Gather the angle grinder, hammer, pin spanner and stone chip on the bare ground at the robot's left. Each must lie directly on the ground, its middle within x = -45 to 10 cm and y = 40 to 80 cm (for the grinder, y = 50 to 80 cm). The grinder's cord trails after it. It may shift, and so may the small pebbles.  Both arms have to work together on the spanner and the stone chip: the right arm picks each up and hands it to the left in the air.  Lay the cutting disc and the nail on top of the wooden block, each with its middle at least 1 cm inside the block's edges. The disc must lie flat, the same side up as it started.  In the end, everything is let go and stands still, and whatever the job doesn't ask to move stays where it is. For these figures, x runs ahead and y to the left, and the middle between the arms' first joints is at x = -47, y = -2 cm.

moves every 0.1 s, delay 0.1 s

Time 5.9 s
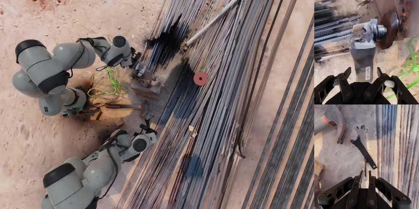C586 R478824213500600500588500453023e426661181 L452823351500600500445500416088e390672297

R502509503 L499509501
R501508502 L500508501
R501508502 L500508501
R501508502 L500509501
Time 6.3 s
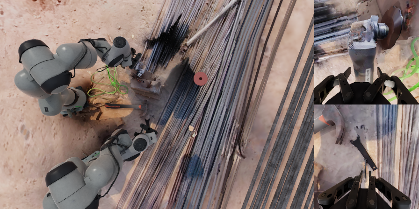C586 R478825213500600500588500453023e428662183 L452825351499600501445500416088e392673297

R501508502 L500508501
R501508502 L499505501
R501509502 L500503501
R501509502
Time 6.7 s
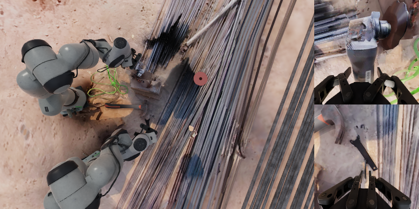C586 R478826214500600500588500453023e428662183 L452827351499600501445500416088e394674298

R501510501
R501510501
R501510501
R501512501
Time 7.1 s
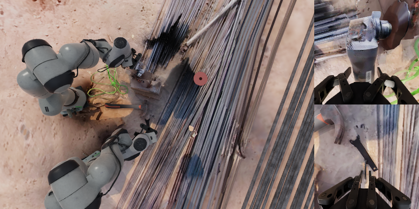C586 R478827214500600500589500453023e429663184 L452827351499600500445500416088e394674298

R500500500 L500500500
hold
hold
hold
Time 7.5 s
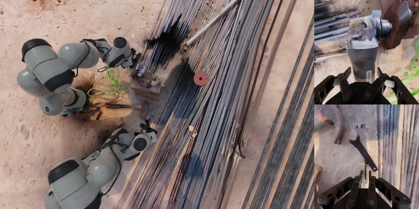C586 R478827214500600500589500454023e429663184 L452828351500600500445500416088e394674298

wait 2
R500499500500500500478 L500500500500500500460
R500499500500500500478 L500500500500500500460
R500499500500500500478 L500500500500500500460
R499501498500500500493 L500500500500500500460
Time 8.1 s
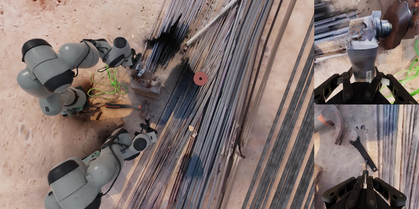C586 R478826214501600501589500454007e429663184 L452828351500600500445500416072e394674298

R498501498 L500500501500500500460
R498501498 L500500501500500500460
R498501498 L500499501500500500460
R498501498
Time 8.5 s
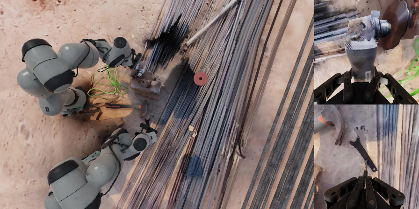C586 R479826214501600501589500454001e429663184 L452828351500600500445500416066e394674298

R498501498
R499501498
hold
R499490499 L500488501
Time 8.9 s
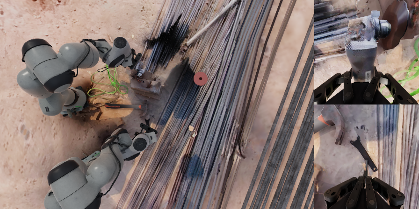C586 R478826214501600501589500454001e429662184 L452828351500600500445500416066e394674298

R499480499 L500476501
R499463499 L500457501
R499447499 L500438501
R500443499 L502429500
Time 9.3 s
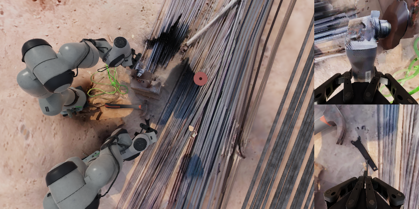C586 R478824214500600501589501454001e426661182 L451827351498600500445499417066e393674298

R501446497 L504425499501499497490
R499461496 L504436497501498497490
R498476494 L502450496501498497490
R497488494 L500463496
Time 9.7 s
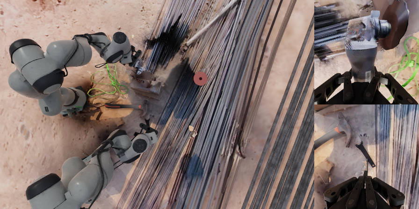C586 R479811215500600502589501455001e415658173 L452816352498600499444498417066e386670297

R498493495 L499472496
R499494495 L498474497
R501493496 L499473497
R501493497 L502472498502499498490
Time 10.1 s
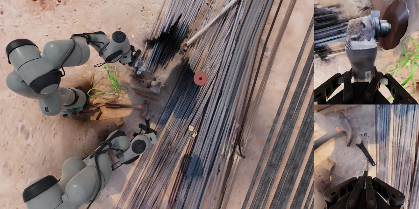C586 R478811214500600501589500454001e413658171 L451814352497600499444497417066e384669296

R500493499 L504473499502499497490
R500495501 L507475500501499496490
R499497502 L507481500501500496490
R498500502 L506487501500500497490
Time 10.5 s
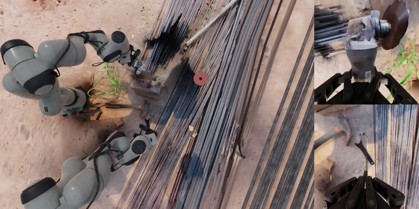C586 R479809213501600501588500453001e411657170 L450810351497600500445498416066e380667295

R498501502 L504494501
R498502501 L503500502
R499502501 L502504502
L502505502
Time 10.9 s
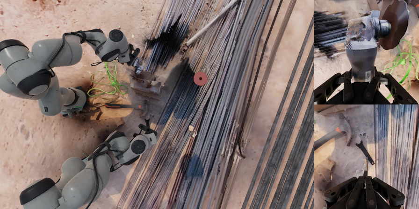C586 R478809214501600501589500454001e411657170 L451806351500600500445500416066e376666295

L502504502
L503504503
L503504503
R497497493499500501520 L503504503
R492493486499500501520 L503504503
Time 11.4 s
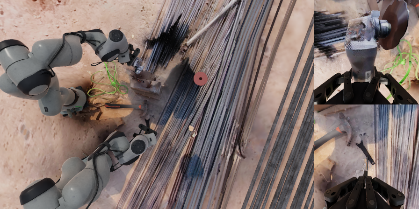C586 R478809214501600501589500454001e411657170 L451807350500600500445500416066e376666295

R491507484499500501522 L503503503
R492520485500500500508 L504502503
R495528489 L505500503
R499532493 L504499502
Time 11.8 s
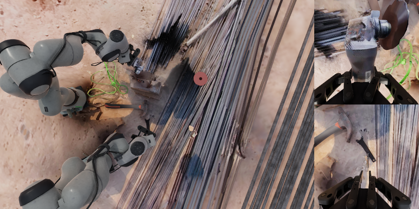C586 R475811210499600500588501453022e411657169 L451808351499600500445499416066e378666295

R503527496 L503499501
R505521498
R506514499
R507509500
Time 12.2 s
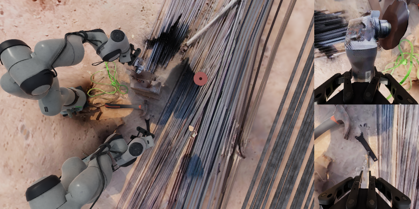C586 R474816209500600500588500453022e415658172 L452807351499600500445500416066e378666295

R508506501
R508505501
R507505500
R506505500
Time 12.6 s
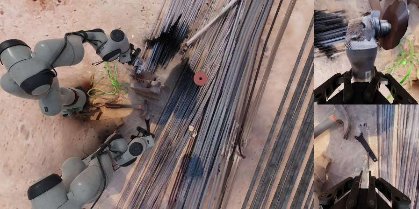C586 R474817209500600500588500453022e416658173 L452807352499600500445500416066e378666295

R504504499
R503502499
hold
hold
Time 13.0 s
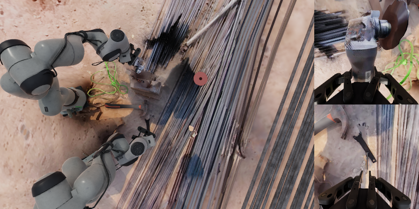C586 R476818209500600500589500454022e419659175 L452807351499600500445500416066e378666295

R499498501
R498498501
R498498501
R498498501
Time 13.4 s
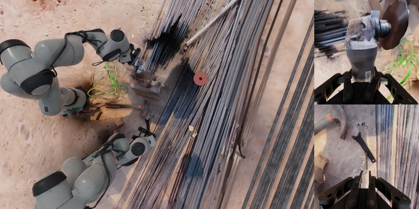C586 R476819209500600500589500454022e419659175 L452807351499600500445500416066e378666295

R498498501
R498498501
R498498501
R498498501
R498498500
R499498500
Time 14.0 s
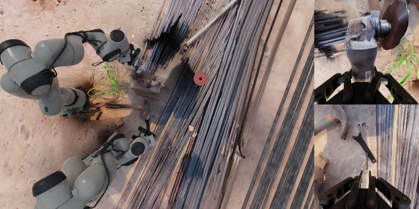C586 R476818209500600500589500454022e419659175 L452808351499600500445500416066e378666295

R499498500
R499498499
R499498499
R500501500
R500504501
R501506501
R502508501
R503511502
R503512502
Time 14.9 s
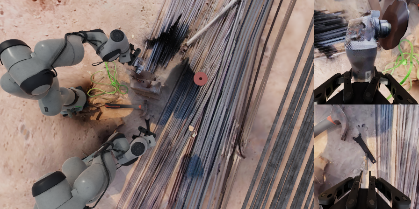C586 R476818209500600500588500453022e419659175 L452808351499600500445500416066e378666295

R503515502
R503518502
R503519502
R504520502
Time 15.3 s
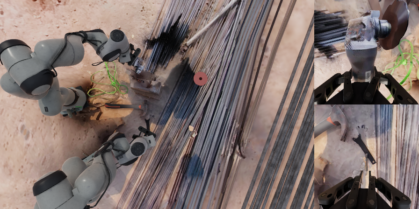C586 R476819210501600501588500453022e420659176 L452808351499600500445500416066e378666295

R506520503
R507519504
R507518504
R507518504
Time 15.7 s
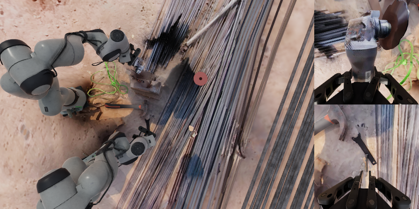C586 R476821210501600501588500453022e422660178 L452808351499600500445500416066e378666295

R507518503
R506518503
R506517502
R506517502
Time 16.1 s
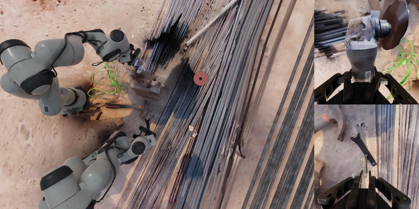C586 R477823210501600501588500453022e424660179 L452808351499600500445500416066e378666295

R506516502
R506516502
R505517502
R505517501
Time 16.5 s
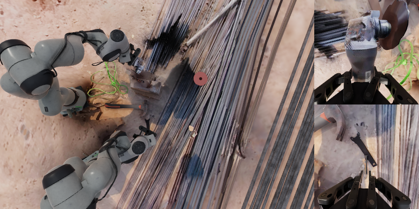C586 R477824211501600501588500453022e426661180 L452808351499600500445500416066e378666295

R505517501
R506517501
R506517501
R506517501
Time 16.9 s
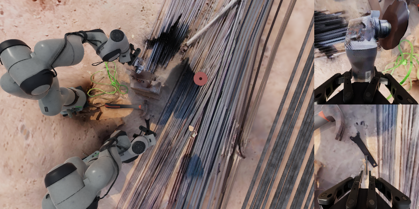C586 R477825211501600501588500453022e427661181 L452807351500600500445500416066e378666295

R505517501
R505517501
R505517501
R505517501
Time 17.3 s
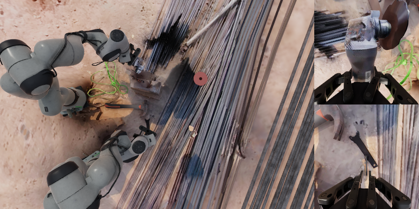C586 R477827211501600501588500453022e429662183 L452808351499600500445500416066e378666295

R505517501
R505517501
R505518501
R505518501
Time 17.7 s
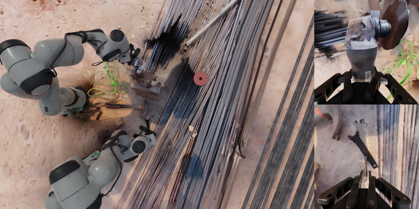C586 R477828211501600501588500453022e430663183 L452808351499600500445500416066e378666295

R500500500500500500500
hold
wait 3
R500500500
R500500500500500500478
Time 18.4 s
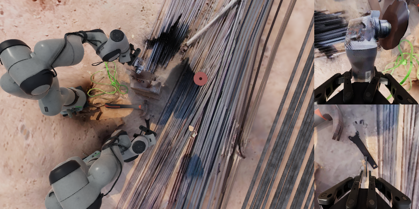C586 R477828211501600501588500453022e430663183 L452808351499600500445500416066e378666295

R499500500500500500478
R500500500500500500478
R499500500500500500495
hold
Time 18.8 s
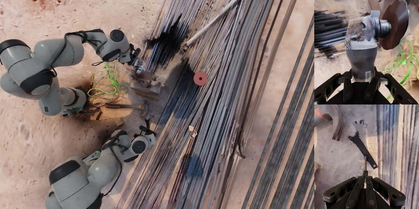C586 R477828211501600501588500453004e430663183 L452808351499600500445500416066e378666295

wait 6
R500489500
R500479500
R499463500
R499450499
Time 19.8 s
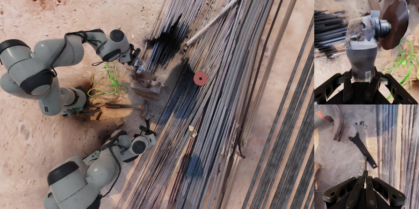C586 R477826211501600502588500453004e427662181 L452808351499600500445500416066e378666295

R498450498
R498455497
R498470496
R498485495
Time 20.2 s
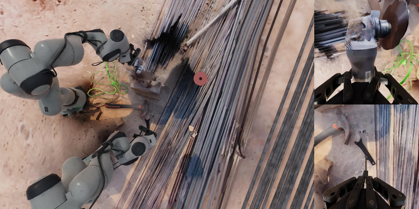C586 R477813212500600503588501453004e414658172 L452808351499600500445500416066e378666295

R500496495
R501501495
R503502495497500500497
R504501496
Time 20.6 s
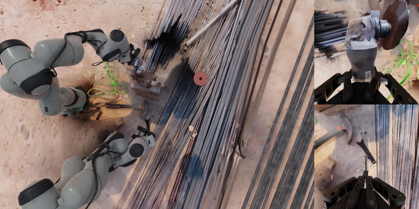C586 R476810212501600504588501453004e410657169 L452808351499600500445500416066e378666295

R503501497
R503501498
R503501500
R503500501
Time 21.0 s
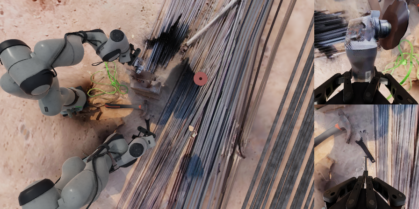C586 R476810211501600502588500453004e410657169 L452808351499600500445500416066e378666295

R503500502
R502501502
R502501502
R501502501
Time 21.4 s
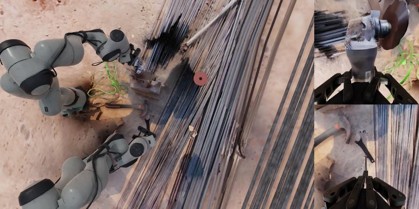C586 R477810211501600501588499453004e410657169 L452808351499600500445500416066e378666295

R500502501
R500503501
R500502501
R500502500
hold
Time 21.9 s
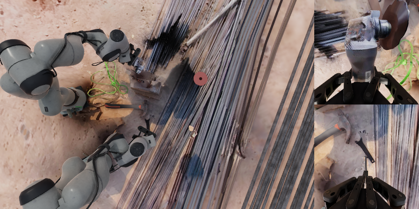C586 R477810211501600501588500453004e410657169 L452808351499600500445500416066e378666295

hold
hold
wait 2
R498496514500506500497 L492500502500495500490
R496492527500512500497 L484500505500490500490
